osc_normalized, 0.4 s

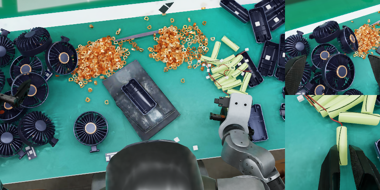R 191 -218 18, 63 -18 -76, -27 -96 0, 14. L 295 271 180, 72 -34 -61, -40 -92 4, 82. Camera 69 15 905, 20 -3 -98, -12 -99 0

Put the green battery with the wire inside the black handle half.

[-0.086, 0.038, 0.038, 0.001, -0.009, 0.018, 1.00, 0.000, 0.000, 0.000, 0.000, 0.000, 0.000, -1.00]
